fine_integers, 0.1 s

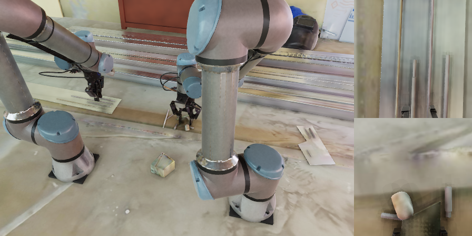R 342 -32 11, -1 0 -100, 10 100 0, 44. L 380 410 44, 0 0 -100, 100 -4 0, 24. Camera -533 -204 795, 74 18 -65, 23 -97 0
34162,-3179,1098,-1554,-31325,56,4435,38046,40985,4355,22644,21768,-98,2438

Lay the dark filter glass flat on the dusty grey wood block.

34163,-3179,1098,-1557,-31313,61,3333,38799,39870,5361,22460,21943,-74,2405
